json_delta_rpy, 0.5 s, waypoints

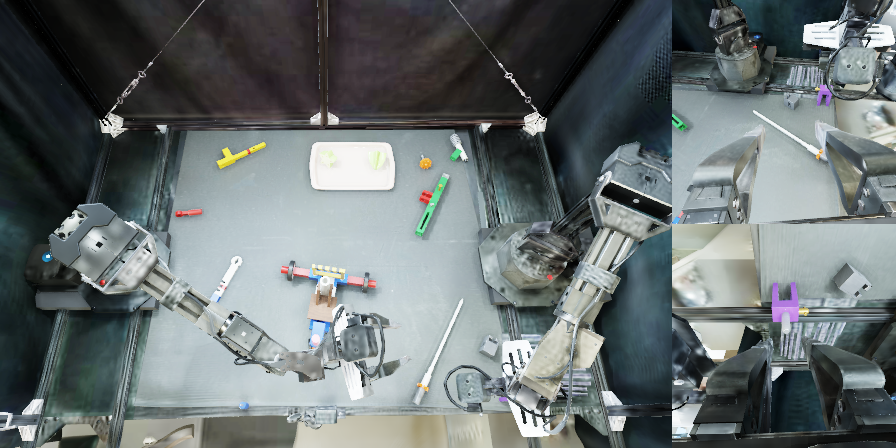R -279 -370 127, 0 -26 -96, 100 1 0, 25. L -202 -131 212, 17 -93 -33, -98 -19 0, 49. Camera -319 -5 974, 41 -2 -91, -2 -100 2

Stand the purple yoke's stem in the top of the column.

{"right": {"position": {"x": 0.0, "y": -0.1, "z": -0.2}, "rotation": {"roll": 0.0, "pitch": 0.0, "yaw": -0.1}}, "left": {"position": {"x": 1.6, "y": -11.2, "z": 9.7}, "rotation": {"roll": -0.4, "pitch": 0.0, "yaw": -0.6}, "grip": 0.80}}
